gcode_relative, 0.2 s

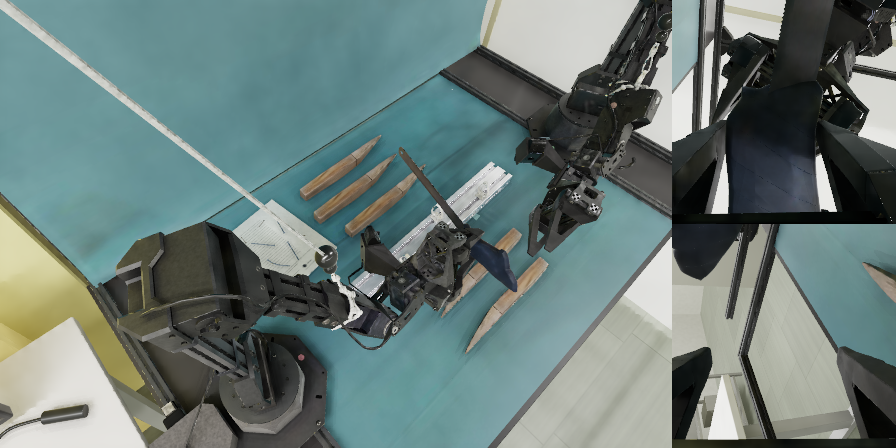R -155 -1 181, -17 92 -36, 26 -31 -92, 65. L -80 89 196, -1 -100 -9, 19 -9 98, 45. Camera -211 496 792, 42 -37 -83, -66 -75 0

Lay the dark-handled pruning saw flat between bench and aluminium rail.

T1 G91 G1 X6.0 Y3.6 Z11.3 A3.4 B5.0 C-5.4 S65.1
T2 G91 G1 X0.0 Y0.0 Z0.0 A0.0 B0.0 C0.0 S0.2
